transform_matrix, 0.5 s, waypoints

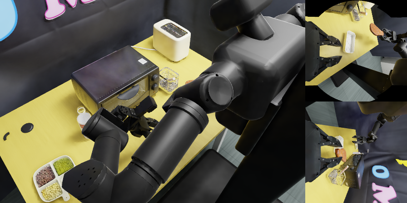R 191 -140 181, 39 89 -22, 92 -40 -1, 40. L 175 183 127, -24 -66 -71, -93 37 -3, 40. Camera -193 561 927, 48 -44 -76, -68 -74 0
right matrix: 0.095 0.916 0.390 0.191 0.199 -0.401 0.894 -0.140 0.975 -0.007 -0.221 0.181; gripper: 0.040
left matrix: -0.286 -0.927 -0.243 0.175 -0.648 0.374 -0.663 0.183 0.706 -0.032 -0.708 0.127; gripper: 0.040

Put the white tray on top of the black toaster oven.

right matrix: 0.095 0.916 0.390 0.192 0.199 -0.401 0.894 -0.140 0.975 -0.007 -0.220 0.181; gripper: 0.000
left matrix: -0.362 -0.867 -0.343 0.151 -0.622 0.498 -0.604 0.132 0.694 -0.006 -0.720 0.084
